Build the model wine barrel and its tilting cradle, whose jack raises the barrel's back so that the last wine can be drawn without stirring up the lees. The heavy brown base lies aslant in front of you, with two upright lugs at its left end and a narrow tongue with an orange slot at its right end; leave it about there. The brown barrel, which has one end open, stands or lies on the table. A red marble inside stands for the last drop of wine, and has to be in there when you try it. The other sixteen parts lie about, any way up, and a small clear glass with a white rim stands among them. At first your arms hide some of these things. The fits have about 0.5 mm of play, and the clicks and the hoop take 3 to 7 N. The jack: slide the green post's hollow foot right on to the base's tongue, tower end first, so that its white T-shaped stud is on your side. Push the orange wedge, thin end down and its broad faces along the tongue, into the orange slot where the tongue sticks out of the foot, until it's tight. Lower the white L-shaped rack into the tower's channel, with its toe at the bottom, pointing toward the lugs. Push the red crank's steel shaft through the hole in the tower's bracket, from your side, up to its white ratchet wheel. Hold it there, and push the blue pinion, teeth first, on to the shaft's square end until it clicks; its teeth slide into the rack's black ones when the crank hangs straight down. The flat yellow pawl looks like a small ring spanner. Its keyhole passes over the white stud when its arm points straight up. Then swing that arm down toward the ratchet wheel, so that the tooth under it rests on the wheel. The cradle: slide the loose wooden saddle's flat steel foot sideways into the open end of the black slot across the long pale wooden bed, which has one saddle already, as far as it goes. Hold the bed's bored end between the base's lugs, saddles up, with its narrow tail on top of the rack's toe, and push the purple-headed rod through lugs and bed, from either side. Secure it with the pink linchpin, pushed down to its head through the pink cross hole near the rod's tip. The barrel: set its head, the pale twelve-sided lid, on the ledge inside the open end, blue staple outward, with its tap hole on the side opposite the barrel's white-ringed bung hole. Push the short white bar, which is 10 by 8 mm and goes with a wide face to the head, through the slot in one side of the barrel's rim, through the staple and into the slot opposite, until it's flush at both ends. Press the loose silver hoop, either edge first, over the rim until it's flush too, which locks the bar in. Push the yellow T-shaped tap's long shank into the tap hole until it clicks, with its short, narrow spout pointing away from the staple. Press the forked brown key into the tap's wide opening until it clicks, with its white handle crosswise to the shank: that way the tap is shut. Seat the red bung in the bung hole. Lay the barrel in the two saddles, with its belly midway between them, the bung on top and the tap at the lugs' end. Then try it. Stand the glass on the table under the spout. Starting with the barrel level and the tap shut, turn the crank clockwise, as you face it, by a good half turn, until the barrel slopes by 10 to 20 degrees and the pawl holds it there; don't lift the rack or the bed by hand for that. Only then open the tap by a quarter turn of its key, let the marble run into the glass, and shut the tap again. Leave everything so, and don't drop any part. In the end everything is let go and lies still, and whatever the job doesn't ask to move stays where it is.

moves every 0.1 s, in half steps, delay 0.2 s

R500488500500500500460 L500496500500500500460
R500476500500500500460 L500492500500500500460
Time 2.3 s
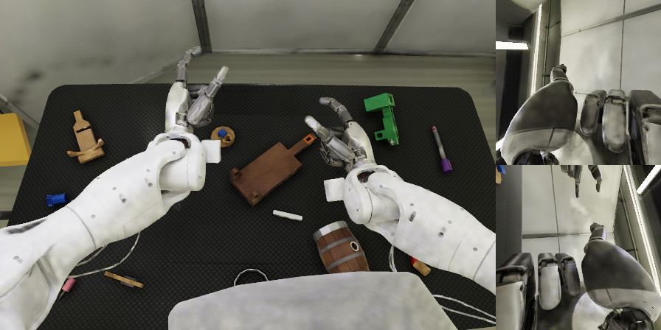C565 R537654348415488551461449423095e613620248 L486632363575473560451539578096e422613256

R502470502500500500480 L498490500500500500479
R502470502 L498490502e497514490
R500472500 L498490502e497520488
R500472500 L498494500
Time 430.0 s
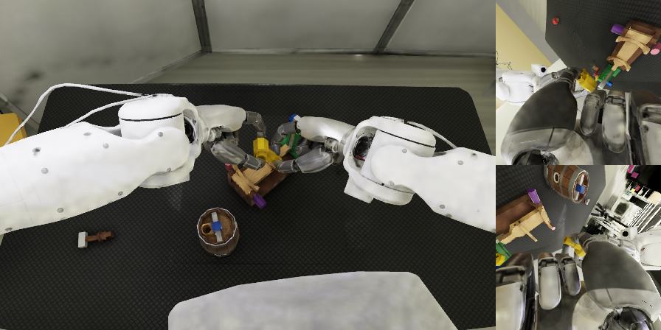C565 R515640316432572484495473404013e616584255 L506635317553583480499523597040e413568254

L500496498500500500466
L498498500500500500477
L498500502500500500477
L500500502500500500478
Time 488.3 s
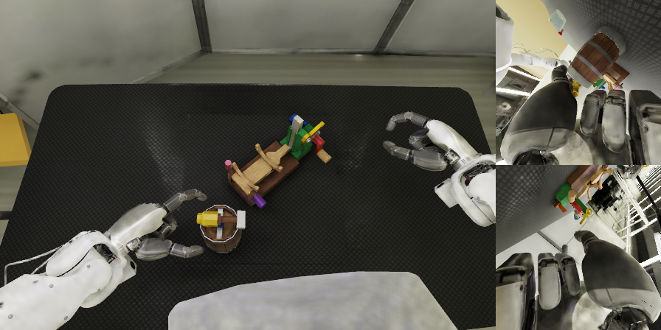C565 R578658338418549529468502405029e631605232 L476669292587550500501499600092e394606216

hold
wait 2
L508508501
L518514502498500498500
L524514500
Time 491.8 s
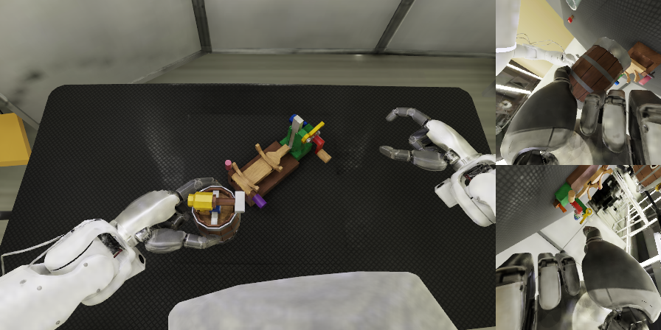C565 R578658338418549529468502405071e631605232 L486651292587549498502500600079e392600215

R500500500500500500505
hold
hold
R474498494500494500500e498502502
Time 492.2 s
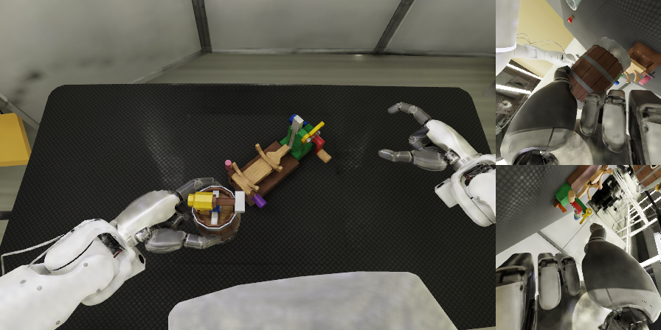C565 R578658338418549529468502405092e631605232 L486651292587549498502500600079e392600215

R410490476500482498500e493506509
R342480450503468494500e489508515
R310464425507460493500e486512519
R313452413513460493500e484512519
R349452418514468495500e486510517
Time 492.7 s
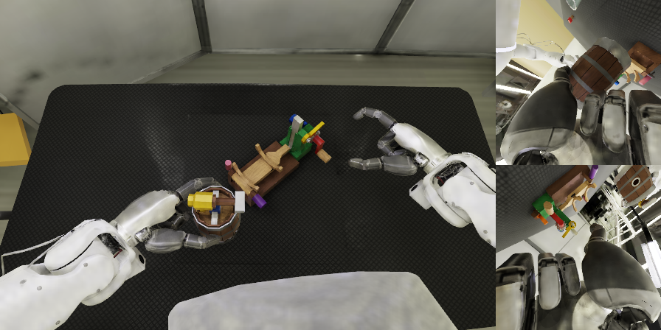C565 R554655331416552516484505401092e629606235 L486651292587549498502500600079e392600215

R409466444510480499500e491506511
R466486477504492500500e496502504
R494498497
hold
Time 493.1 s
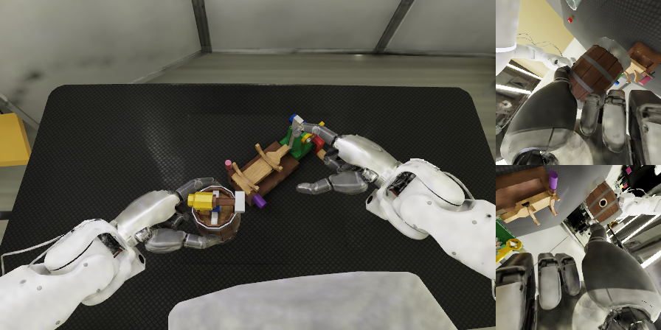C565 R528647317415553504504513401092e627608237 L486651292587549498502500600079e392600215

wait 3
L505500508502498496490e503508506
L521496530503496488490e512528523
L543488554506494476490e524548546
L566482570511494471490e538558568
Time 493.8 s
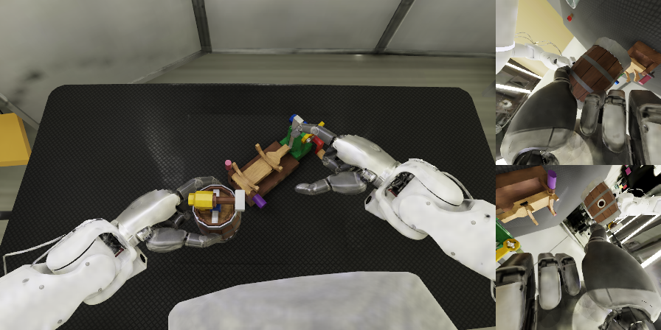C565 R528647317415553503504513401092e627608238 L486651293587549499501500600079e392600215

L584480576513496471490e551556583
L592476570512500475490e560546590
L593474558512502481490e561530586
L578478545511502487490e554516571
